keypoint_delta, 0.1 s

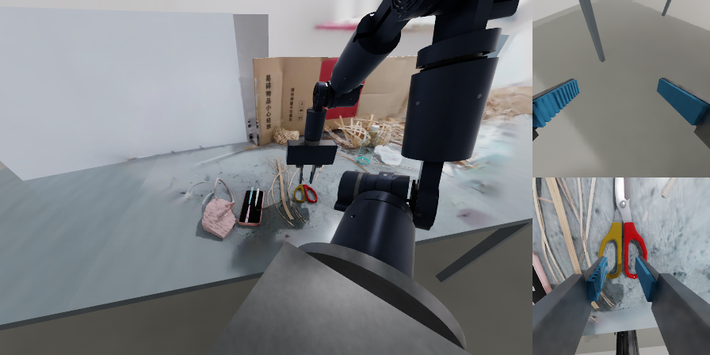R 145 414 514, 0 100 0, 100 0 -2, 33. L -666 757 -113, -61 67 44, 59 0 81, 92. Base. Head -55 38. Camera 486, -1 61 79, 100 2 0

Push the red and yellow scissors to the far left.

R501505498 L500500500 B500500500 E500500
